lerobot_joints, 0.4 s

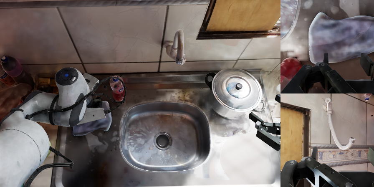R joints 19 -79 -30 -163 4 146 -39, 374 -319 524, 79 45 -42, -50 86 0, 88. L joints 0 7 -9 -135 2 142 -26, 499 221 129, 0 0 -100, -23 97 0, 59. Camera 189 7 1096, 37 -1 -93, -3 -100 0
{"right_j1.pos": 18.9, "right_j2.pos": -78.9, "right_j3.pos": -30.2, "right_j4.pos": -163.0, "right_j5.pos": 4.1, "right_j6.pos": 145.8, "right_j7.pos": -38.6, "right_grip.pos": 99, "left_j1.pos": -0.5, "left_j2.pos": 6.7, "left_j3.pos": -8.9, "left_j4.pos": -135.4, "left_j5.pos": 2.0, "left_j6.pos": 142.1, "left_j7.pos": -25.5, "left_grip.pos": 66}

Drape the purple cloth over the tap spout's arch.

{"right_j1.pos": 18.8, "right_j2.pos": -78.5, "right_j3.pos": -30.2, "right_j4.pos": -162.9, "right_j5.pos": 4.2, "right_j6.pos": 145.9, "right_j7.pos": -38.5, "right_grip.pos": 99, "left_j1.pos": -1.0, "left_j2.pos": 13.9, "left_j3.pos": -8.6, "left_j4.pos": -137.5, "left_j5.pos": 5.1, "left_j6.pos": 151.3, "left_j7.pos": -27.1, "left_grip.pos": 66}
